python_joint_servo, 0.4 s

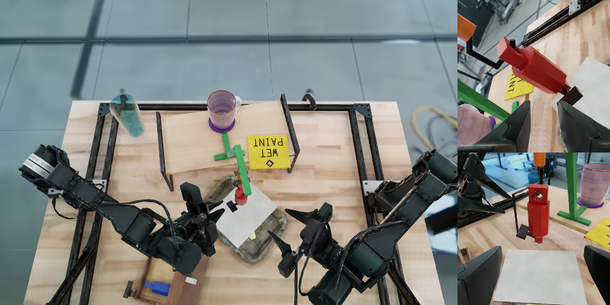R joints 46 97 80 -58 71 74, -124 -109 278, 60 74 -30, 77 -64 -2, 64. L joints -32 99 76 -28 -60 5, -77 39 254, 59 -72 -37, -67 -19 -72, 21. Camera -312 4 1072, 43 1 -91, 1 -100 -1
right.servo_j([0.811, 1.686, 1.400, -1.014, 1.237, 1.289])
right.gripper.move(0.064)
left.servo_j([-0.550, 1.722, 1.329, -0.492, -1.047, 0.084])
left.gripper.move(0.021)

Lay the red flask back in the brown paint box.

right.gripper.move(0.066)
left.servo_j([-0.546, 1.707, 1.314, -0.482, -1.035, -0.508])
left.gripper.move(0.022)
